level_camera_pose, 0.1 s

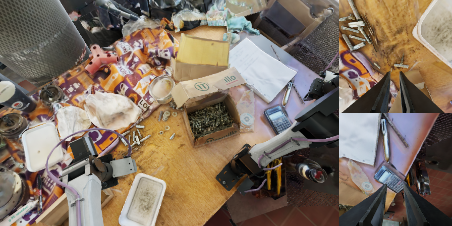R 545 652 294, 2 100 4, 88 0 -47, 33. L -208 707 35, 4 100 7, 30 5 -95, 18. Camera 794, 0 94 35, 100 0 0
R636663323502600504588500453033 L448677259504600507530505405018

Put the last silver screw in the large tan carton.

R636663323502600504588500453034 L450687257513599498523495403018
